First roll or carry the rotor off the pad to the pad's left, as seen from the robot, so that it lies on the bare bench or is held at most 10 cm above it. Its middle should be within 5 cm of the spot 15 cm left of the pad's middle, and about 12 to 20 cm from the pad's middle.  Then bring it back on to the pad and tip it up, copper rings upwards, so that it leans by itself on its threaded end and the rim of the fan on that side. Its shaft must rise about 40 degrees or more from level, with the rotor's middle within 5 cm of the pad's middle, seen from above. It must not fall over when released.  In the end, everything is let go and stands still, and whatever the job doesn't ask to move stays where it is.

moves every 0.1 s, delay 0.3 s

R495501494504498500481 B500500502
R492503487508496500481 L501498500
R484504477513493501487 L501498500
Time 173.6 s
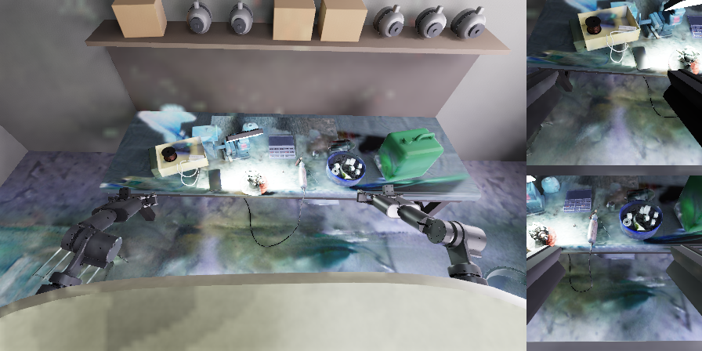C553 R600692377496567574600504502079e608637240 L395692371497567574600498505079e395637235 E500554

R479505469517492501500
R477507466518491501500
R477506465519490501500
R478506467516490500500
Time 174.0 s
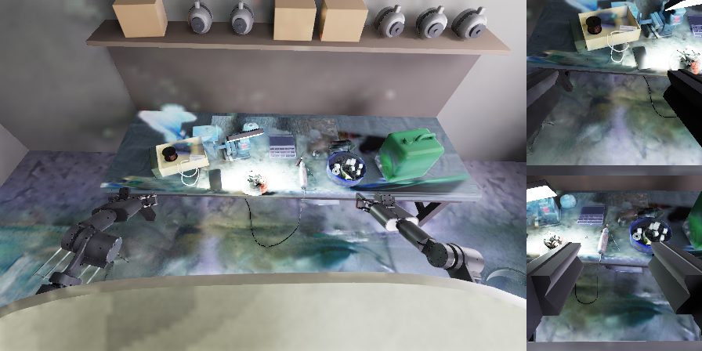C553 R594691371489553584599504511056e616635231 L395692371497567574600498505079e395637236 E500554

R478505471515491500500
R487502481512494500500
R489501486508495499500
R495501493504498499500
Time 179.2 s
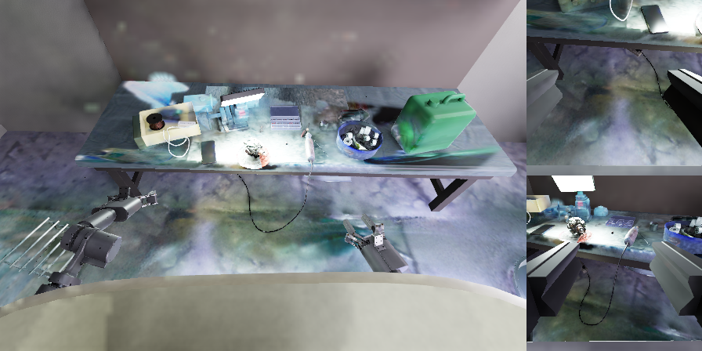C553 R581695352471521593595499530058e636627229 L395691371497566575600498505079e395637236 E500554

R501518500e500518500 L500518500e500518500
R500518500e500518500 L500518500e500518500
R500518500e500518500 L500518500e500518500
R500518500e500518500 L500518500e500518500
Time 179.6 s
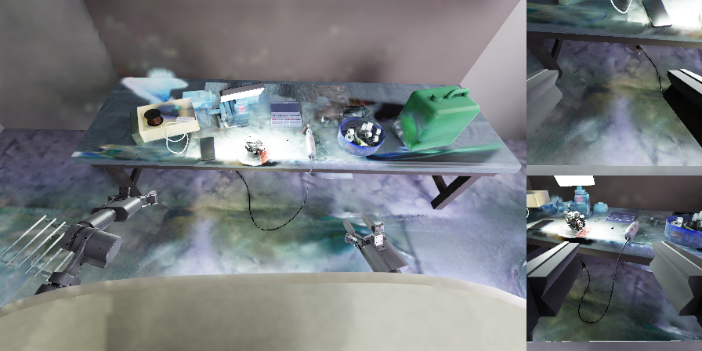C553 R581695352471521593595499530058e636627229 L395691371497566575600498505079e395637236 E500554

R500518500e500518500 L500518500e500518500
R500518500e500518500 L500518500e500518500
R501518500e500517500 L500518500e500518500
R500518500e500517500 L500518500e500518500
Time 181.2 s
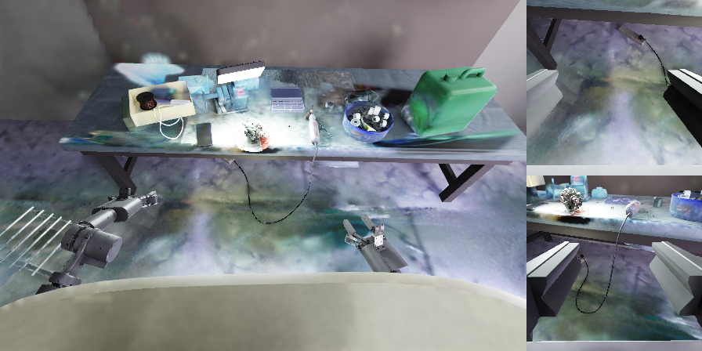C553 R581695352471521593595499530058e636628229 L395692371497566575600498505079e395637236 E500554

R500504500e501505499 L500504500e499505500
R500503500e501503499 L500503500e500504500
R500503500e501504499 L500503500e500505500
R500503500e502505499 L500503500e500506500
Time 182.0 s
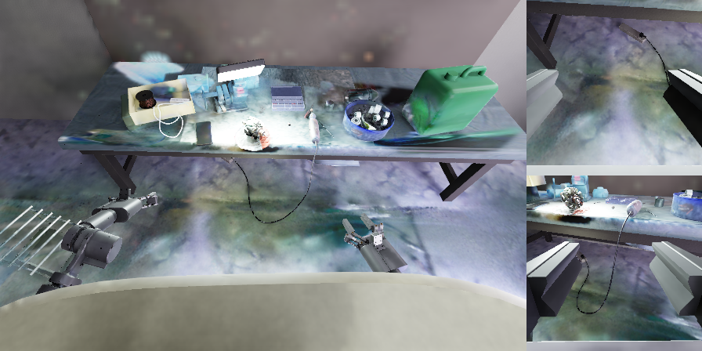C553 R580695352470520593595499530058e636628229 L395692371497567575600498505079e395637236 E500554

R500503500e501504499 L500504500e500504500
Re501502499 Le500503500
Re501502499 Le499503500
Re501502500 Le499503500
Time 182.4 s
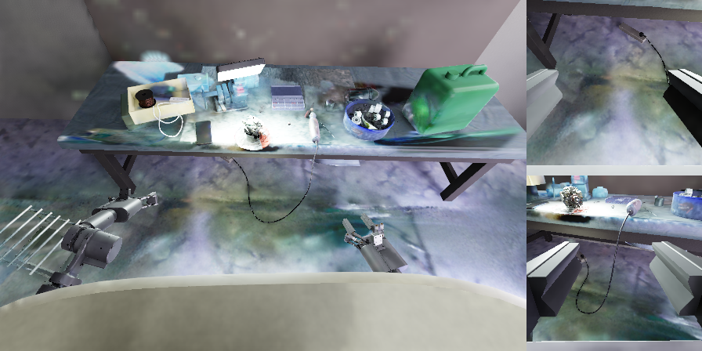C553 R580694352470520593595499530058e636628230 L395692371497567575600498505079e395637236 E500554

Re501502500 Le500503500
Re501502499 Le500503500
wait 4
B504497505
B507493510
B511490515
B513488517
B514487519
B514487519
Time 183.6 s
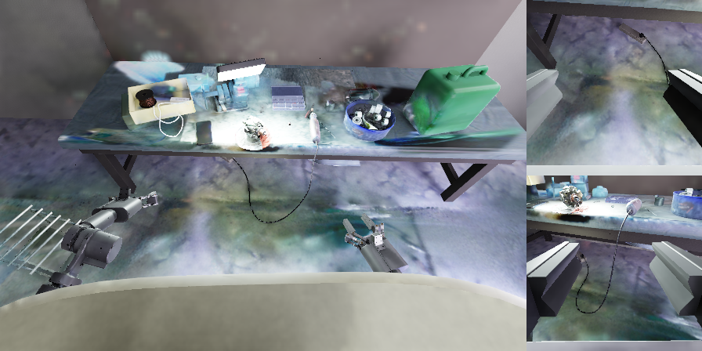C553 R581695352471520593595499530058e636628230 L395692371497566575600498505079e395637236 E500554

B514487520
B514487519
B514487519
B514487519
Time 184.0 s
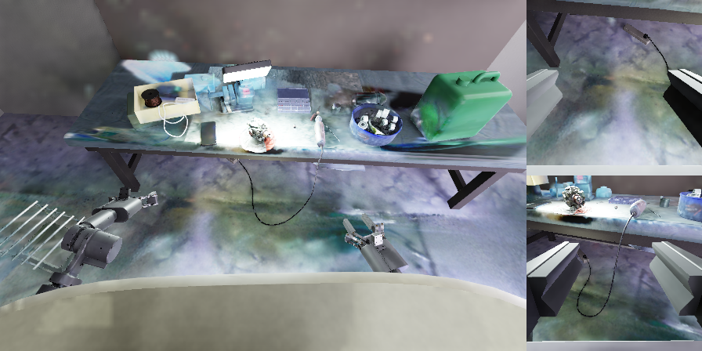C553 R581695352471520593595499530058e636628230 L395692371497566575600498505079e395637236 E500554

B514487519
B514487520
B514488520
B514488520
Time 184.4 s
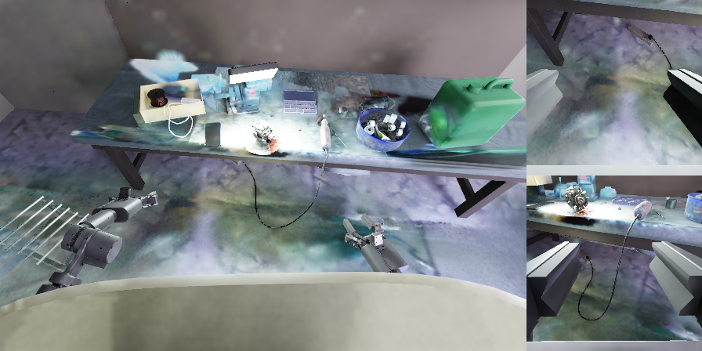C553 R581695352471520593595499530058e636628230 L395692371497566575600498505079e395637236 E500554

B514488519
B514487519
B514487519
B514487519
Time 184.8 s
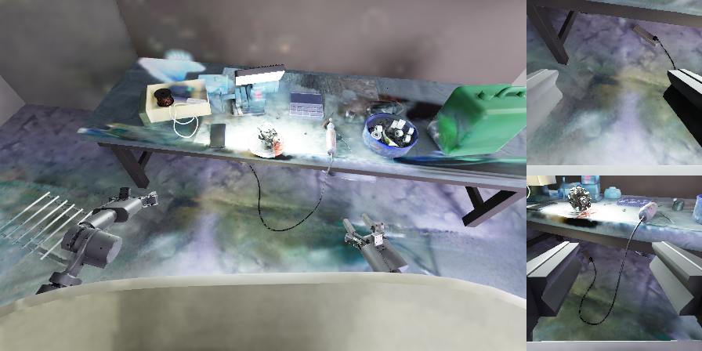C553 R581695352471520593595499530058e636628229 L395692371497566575600498505079e395637236 E500554

B514487520
B514487520
B514487519
B514487519
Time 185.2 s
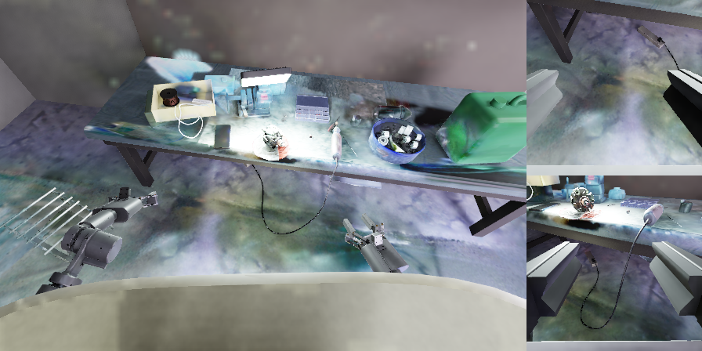C553 R581695352471520593595499530058e636628230 L395692371497566575600498505079e395637236 E500554

B514487519
B514487519
B514487520
B514487520
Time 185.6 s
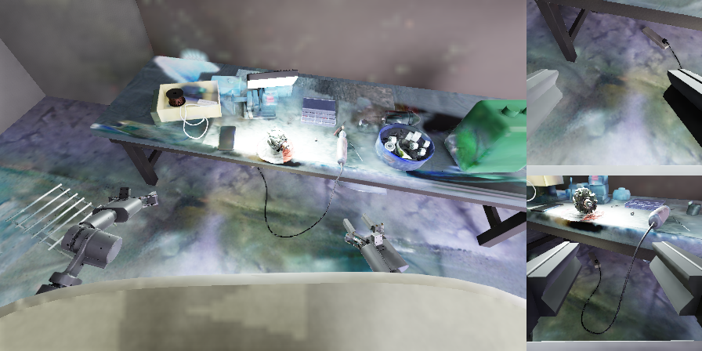C553 R581695352471520593595499530058e636628230 L395692371497566575600498505079e395637236 E500554

B514487520
B514487520
B514487519
B514487519
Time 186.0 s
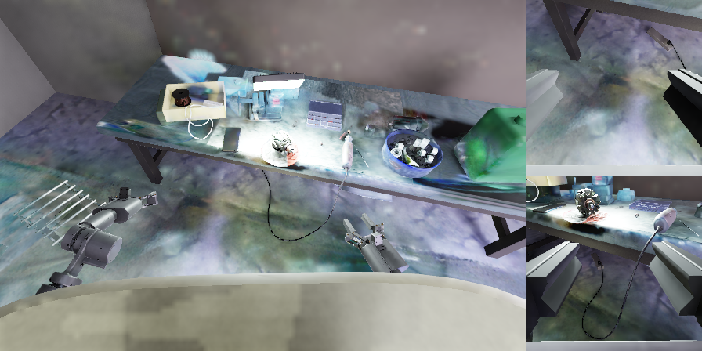C553 R581695352471520593595499530058e636628229 L395692371497566575600498505079e395637236 E500554

B514487519
B513487519
B513487519
B513487520
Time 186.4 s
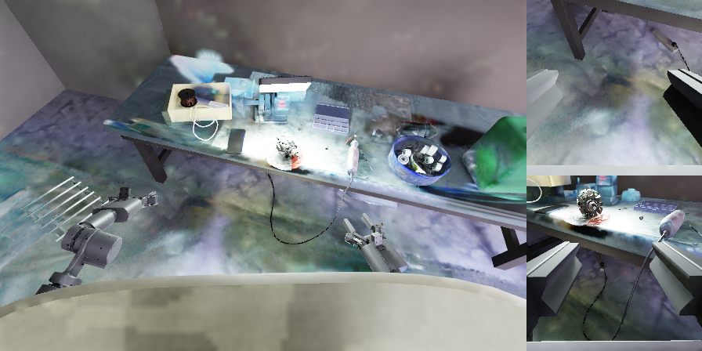C553 R581695352471520593595499530058e636628229 L395692371497566575600498505079e395637235 E500554

B514487519
B514487520
B514487519
B514487520
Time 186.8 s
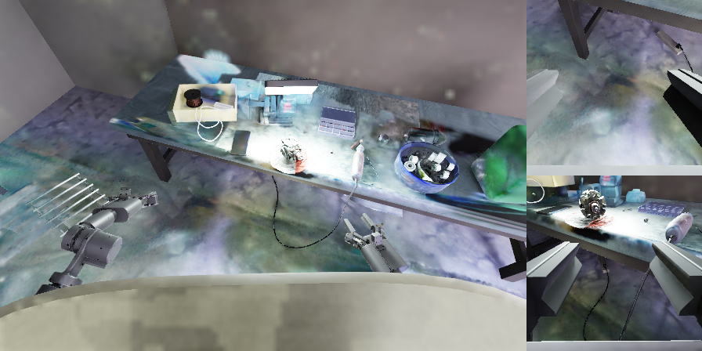C553 R581695352471520593595499530058e636628230 L395692371497566575600498505079e395637236 E500554

B514487519
B514487520
B514487519
B514487520
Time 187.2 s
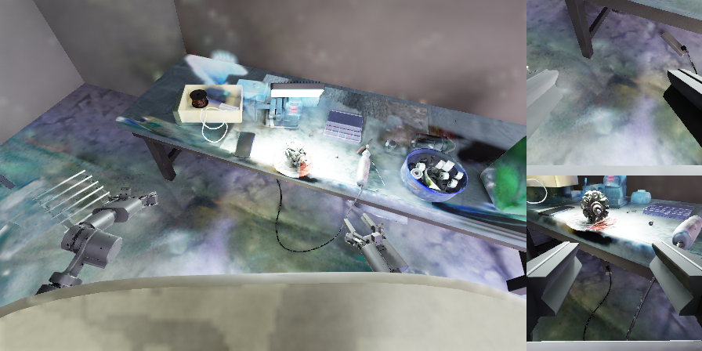C553 R581695352471520593595499530058e636628230 L395692371497566575600498505079e395637236 E500554

B514487519
B513487520
B513487520
B513487520
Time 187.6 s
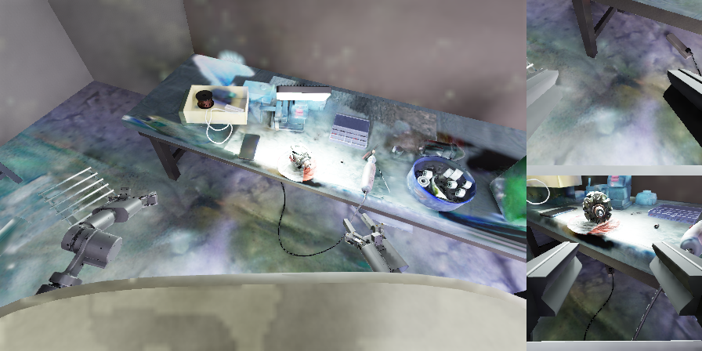C553 R581695352471520593595499530058e636628230 L395692371497566575600498505079e395637235 E500554

B514487519
B514487519
B514487519
B514487519
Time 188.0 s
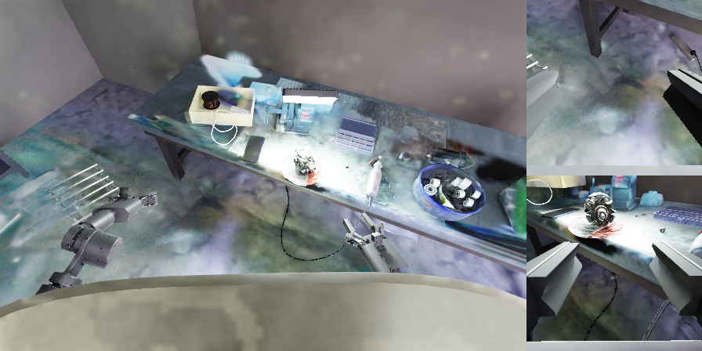C553 R581695352471520593595499530058e636628230 L395692371497566575600498505079e395637236 E500554

B514487519
B514487520
B513487519
B513487519
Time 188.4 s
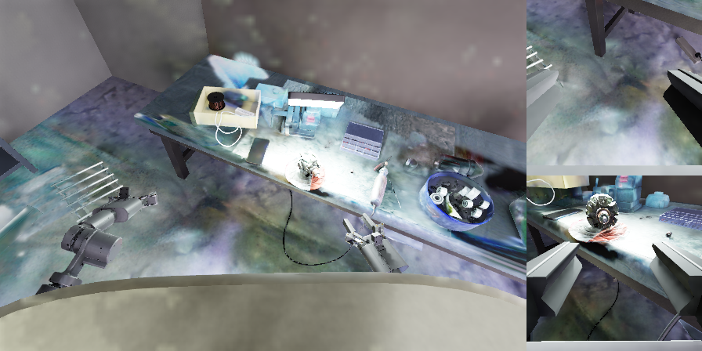C553 R581695352471520593595499530058e636628230 L395692371497566575600498505079e395637236 E500554

B513487519
B514487520
B514487520
B514487520
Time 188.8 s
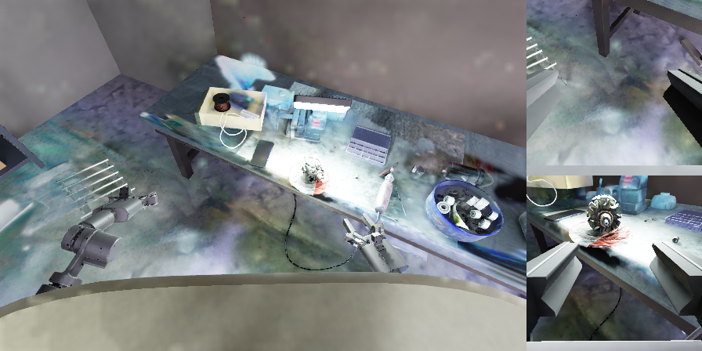C553 R581695352471520593595499530058e636628230 L395692371497566575600498505079e395637236 E500554

B514487519
B513487519
B513487519
B513487519
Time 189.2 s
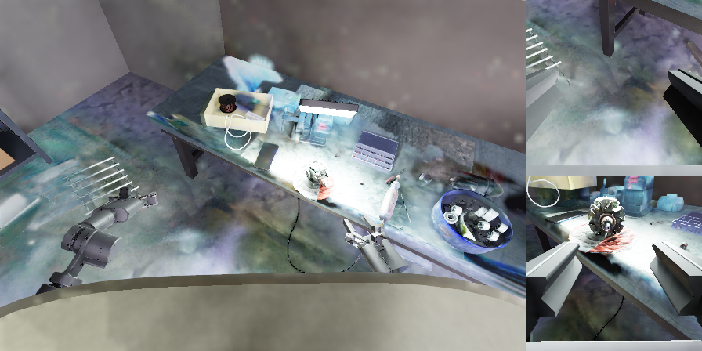C553 R581695352471520593595499530058e636628229 L395692371497566575600498505079e395637236 E500554

B513487520
B514486520
B514486520
B514486519
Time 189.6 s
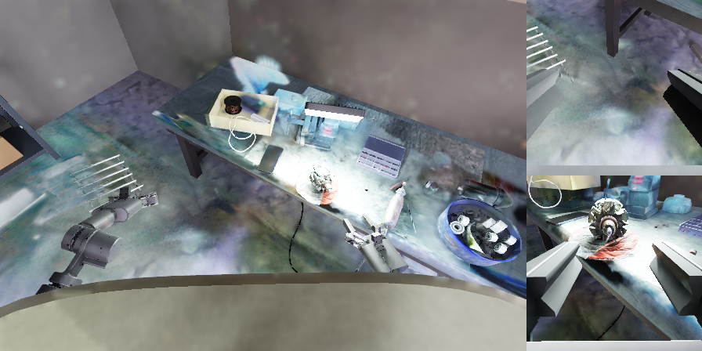C553 R581695352471520593595499530058e636628230 L395692371497566575600498505079e395637236 E500554

B514487519
B513487519
B513487519
B513487519
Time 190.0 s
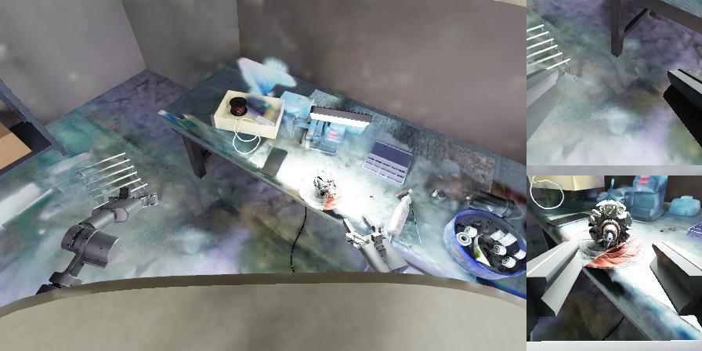C553 R581695352471520593595499530058e636628230 L395692371497566575600498505079e395637235 E500554

B510490514
B506494509
hold
hold
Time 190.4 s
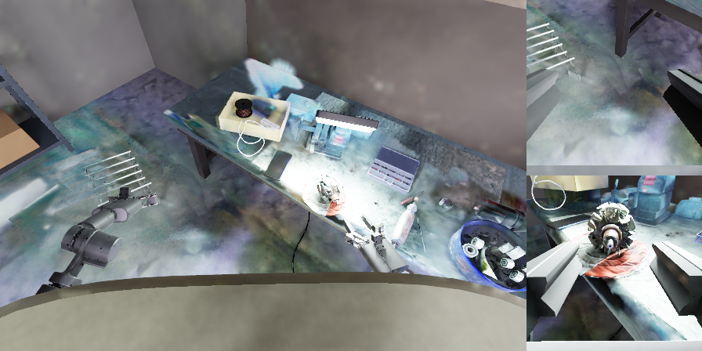C553 R581695352471520593595499530058e636628229 L395692371497566575600498505079e395637235 E500554

hold
hold
hold
R497504507
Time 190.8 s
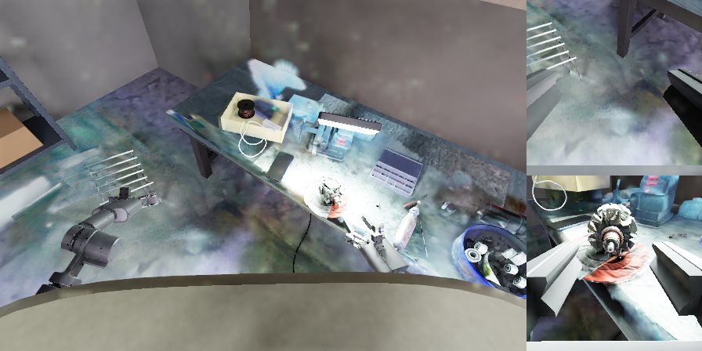C553 R581695352471520593595499530058e636628230 L395692371497566575600498505079e395637236 E500554

R494507514
R490509522
R487511528
R489510526
R492509522500500501500
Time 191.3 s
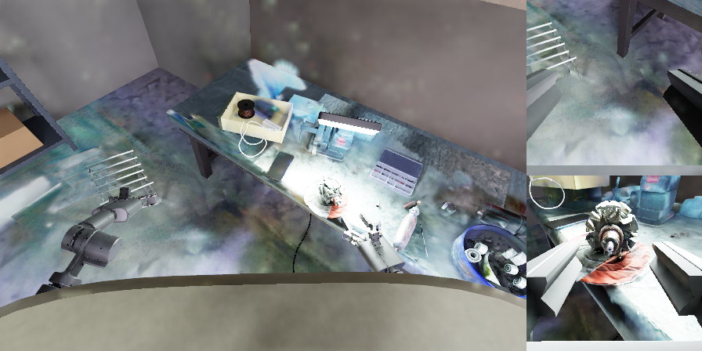C553 R580697356471521593595499530058e633629233 L395692371497566575600498505079e395637236 E500554

R494507517
R495506514
R497504507
R499501502
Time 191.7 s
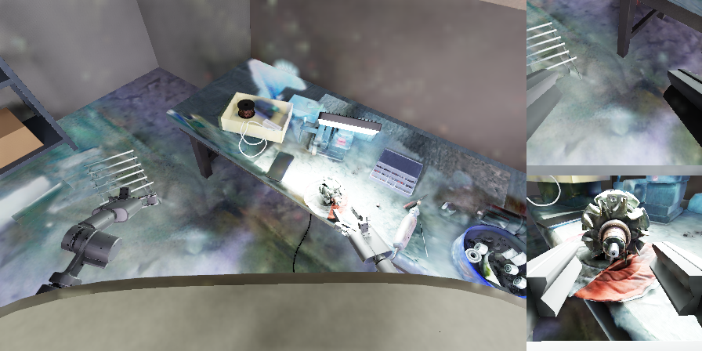C553 R575702366471521593596500530058e627632243 L395692371497566575600498505079e395637236 E500554

hold
hold
hold
R498502505500500500490
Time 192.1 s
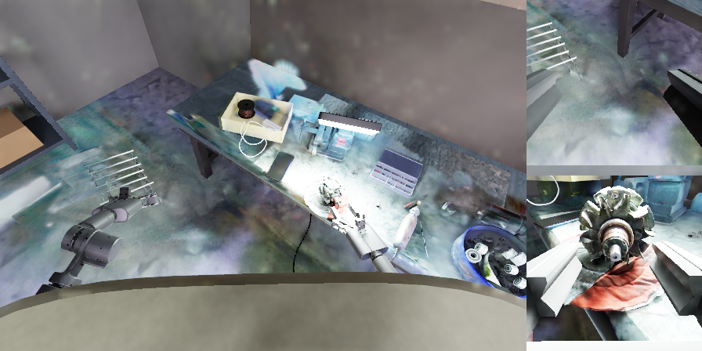C553 R574703368471521593595500530058e625632246 L395692371497566575600498505079e395637236 E500554

R497503509500500500490
R496503512500500500492
R496504513
R497503510
R497502508
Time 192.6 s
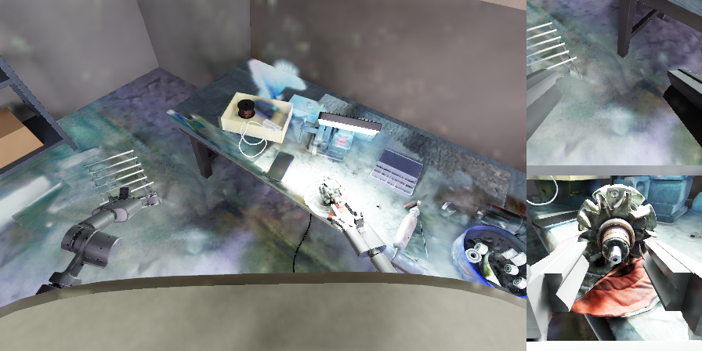C553 R574704371471521593596500530047e623632249 L395692371497566575600498505079e395637236 E500554

R499502504500500500460
R499500501500500500460
R500500500500500500465
R500501500500500500475
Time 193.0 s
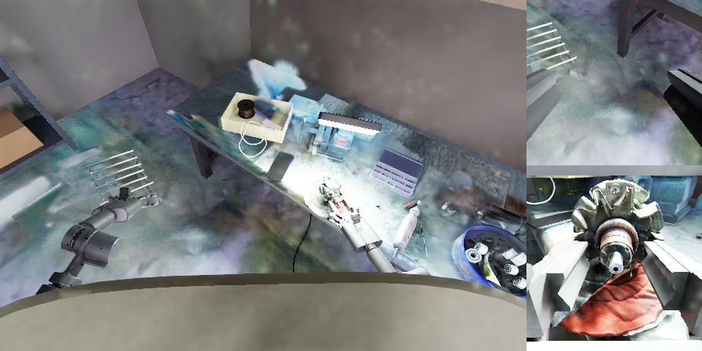C553 R572705375471521593596500530041e620633253 L395692371497566575600498505079e395637236 E500554

R500501500500500500475
R500501500500500500475
hold
hold
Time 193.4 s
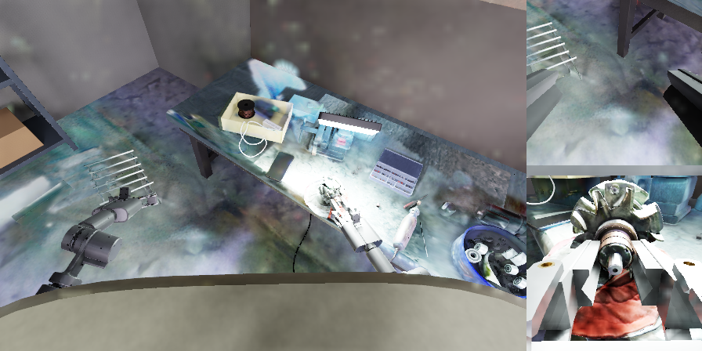C553 R572704375471521593596500530026e621632253 L395692371497566575600498505079e395637236 E500554

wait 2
R499494503498499499490
R498488507496499498490
R499486508492500498490
R498483510490500498490
R498484510486500496490
R498486510481501495477
R498487509480501496478
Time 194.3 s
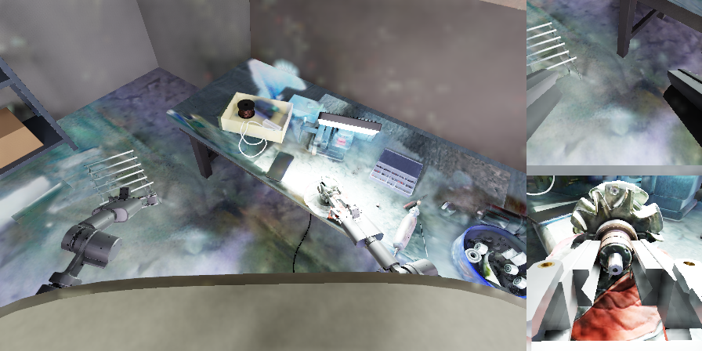C553 R571702376471532590595499531024e625632250 L395692371497566575600498505079e395637236 E500554

R498488507481500496478
R498488506483500495490
R498485507485500495490
R498478505490500497490
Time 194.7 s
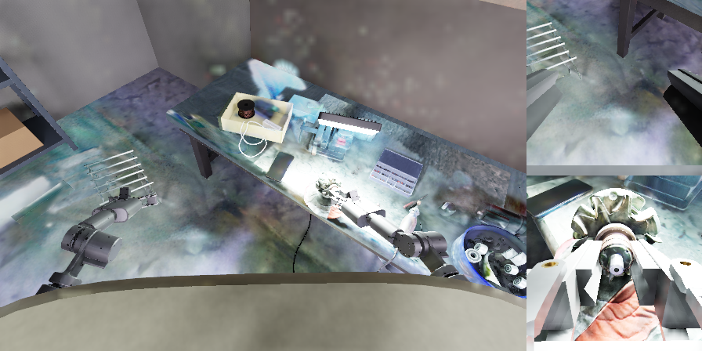C553 R570696380474557578595500531023e619634248 L395692371497566575600498505079e395637236 E500554

R499468505494500499490
R493473508497500499478
R486475514498500499478
R472485522499500500478
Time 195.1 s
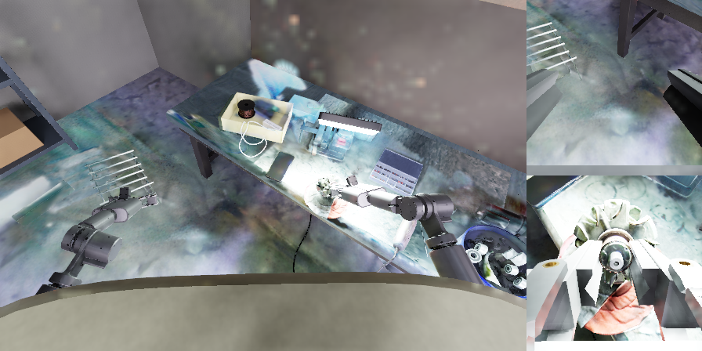C553 R569690380479573565595500531022e611634258 L395692371497566575600498505079e395637236 E500554

R461493530
R458495532
R458495533
R463495529
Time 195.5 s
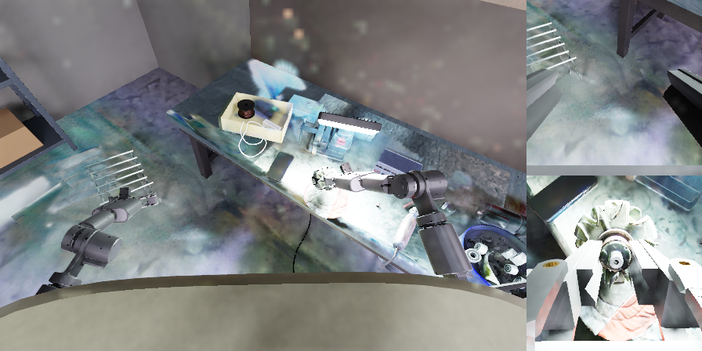C553 R561683387480576561595500531022e604631269 L395692371497566575600498505079e395637236 E500554

R470495524
R479496517
R485496512e485494507
R492496508
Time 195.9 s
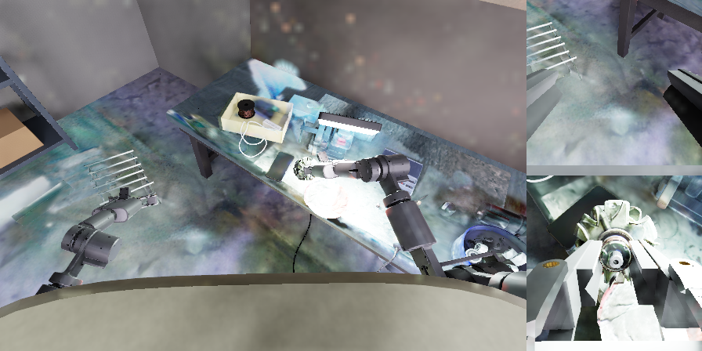C553 R545683397480576562595500531022e590626279 L395692371497566575600498505079e395637236 E500554

R497496504
R499496503
R500496503
R500497503
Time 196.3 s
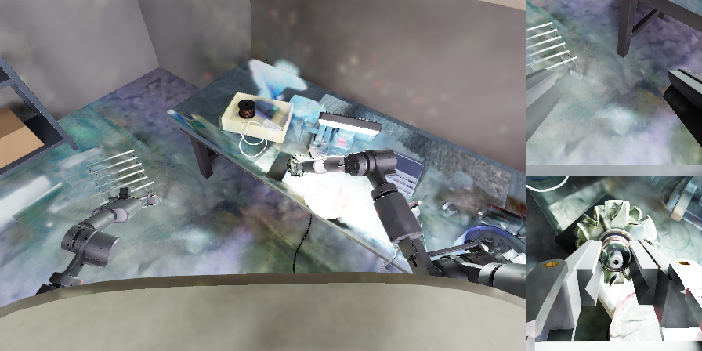C553 R540683401480576562595500531022e585623282 L395692371497566575600498505079e395637236 E500554

R499497503
R499498502
hold
hold
R504500496
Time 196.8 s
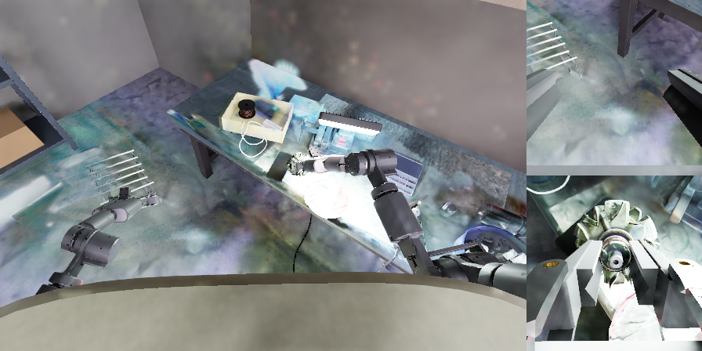C553 R540683401480576562595500531022e585623282 L395692371497566575600498505079e395637236 E500554

R509500491
R516501483
R521502477501500500490
R526503471
R530503467
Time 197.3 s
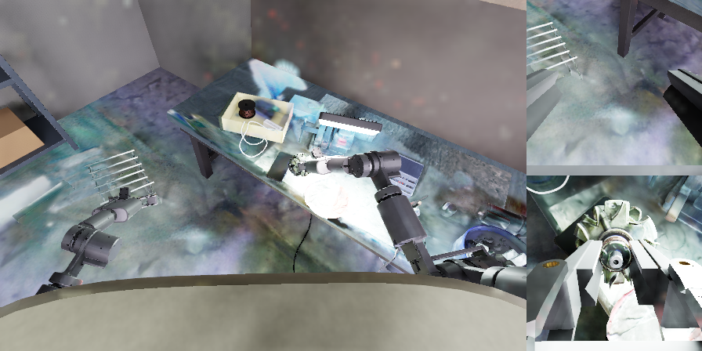C553 R542682400480575563595500531022e586625281 L395692371497566575600498505079e395637236 E500554

R531503467
R532502467501500500490
R526504473
R521508478
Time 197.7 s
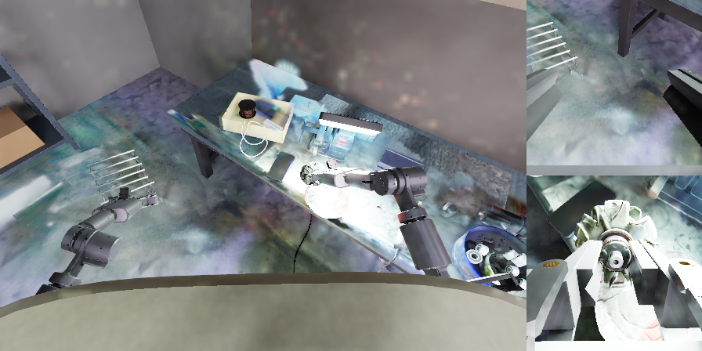C553 R554682387479574563595500531022e598632268 L395692371497566575600498505079e395637236 E500554

R514512486
R509515491501500500490
R506517494
R506519495
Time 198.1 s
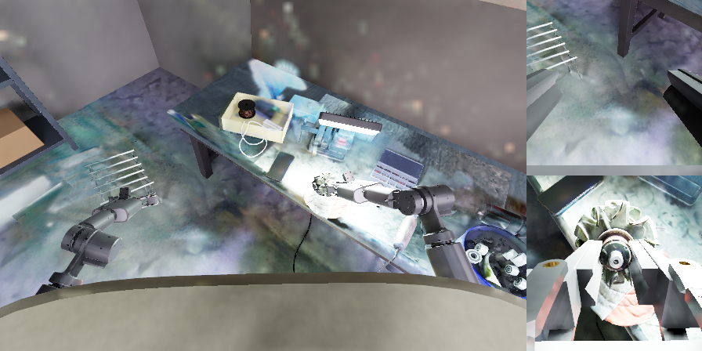C553 R564683377479574564595500531022e608635258 L395692371497566575600498505079e395637235 E500554

R504515497
R502511498
R501509499
R501509499
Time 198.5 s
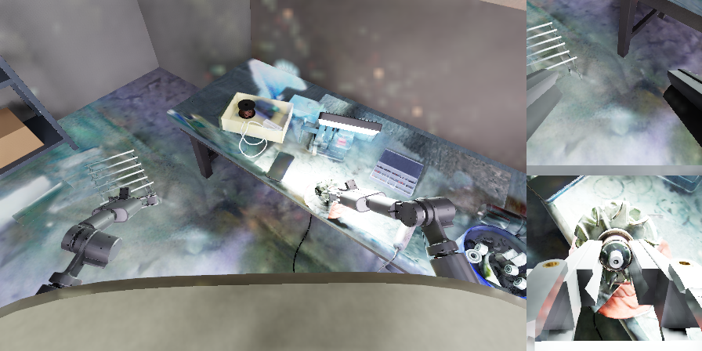C553 R567690375479573565595500531022e611635253 L395692371497566575600498505079e395637236 E500554

R501507498
R501505498
R501505498
R501504498
